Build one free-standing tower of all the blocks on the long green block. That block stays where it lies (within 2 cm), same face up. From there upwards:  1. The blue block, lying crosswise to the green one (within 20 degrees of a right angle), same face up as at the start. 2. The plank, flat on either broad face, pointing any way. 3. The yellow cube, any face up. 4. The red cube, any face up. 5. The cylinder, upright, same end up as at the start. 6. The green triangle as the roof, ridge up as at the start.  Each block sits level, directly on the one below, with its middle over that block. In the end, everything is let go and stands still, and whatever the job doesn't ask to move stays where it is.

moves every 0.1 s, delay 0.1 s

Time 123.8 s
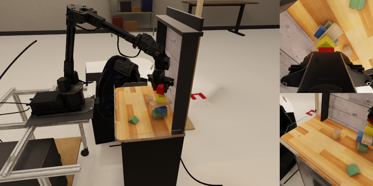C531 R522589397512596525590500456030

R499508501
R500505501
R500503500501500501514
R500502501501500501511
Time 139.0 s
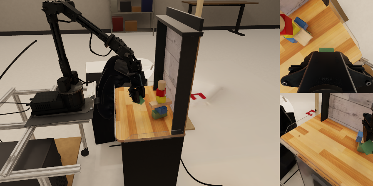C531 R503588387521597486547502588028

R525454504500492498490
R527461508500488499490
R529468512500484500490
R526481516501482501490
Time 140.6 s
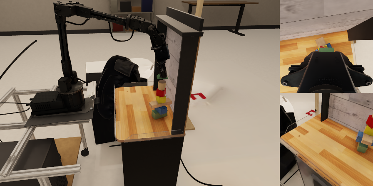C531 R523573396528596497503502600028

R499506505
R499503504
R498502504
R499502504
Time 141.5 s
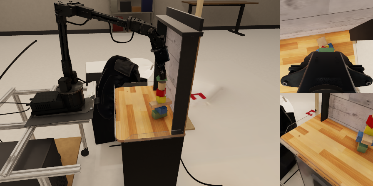C531 R522574397527596498502501600028

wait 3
R501503500
R501507501
R500507502
R500508501
R500505500
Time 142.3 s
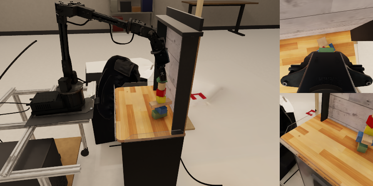C531 R523576397527596498501502600028

R499505500
R500503500501500501514
R499502500501499501512
R499502500500500501508
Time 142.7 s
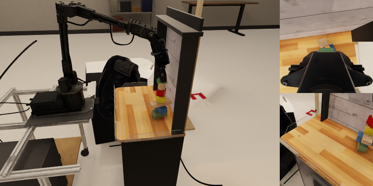C531 R523577398527596499500501600039

hold
hold
hold
R499487500500500500512
R499474499500500500512
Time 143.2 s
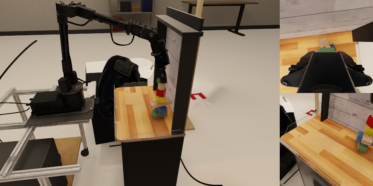C531 R522577398526597499500501600045

R487467501500500500507
R477464502
R480474501
R488486500
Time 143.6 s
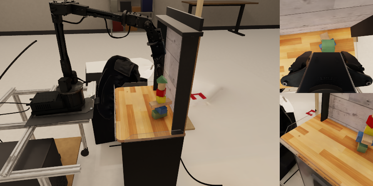C531 R517566399528596500500501600051

R491494500
R491496500
R490494500
R492494500
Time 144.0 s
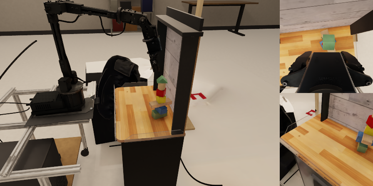C531 R515566399527596500500501600051

R495495500
R497496500
R498498499
R498497499
R497497499
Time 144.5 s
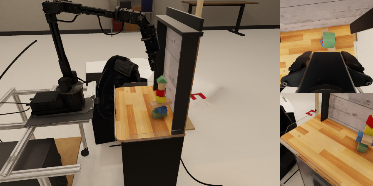C531 R514565399526596500499500600051

R498498500
hold
hold
hold
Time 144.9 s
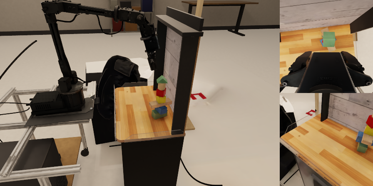C531 R514565399527596500500501600051

hold
hold
hold
hold
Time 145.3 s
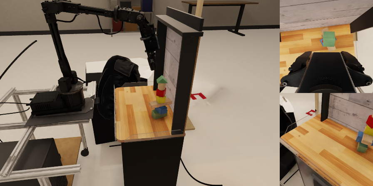C531 R513565399527596500500500600051

hold
hold
hold
hold
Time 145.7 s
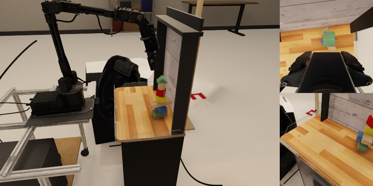C531 R513565399527596500500500600051

hold
hold
hold
hold
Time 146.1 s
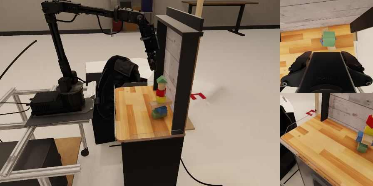C531 R513565399527596500500500600051

done
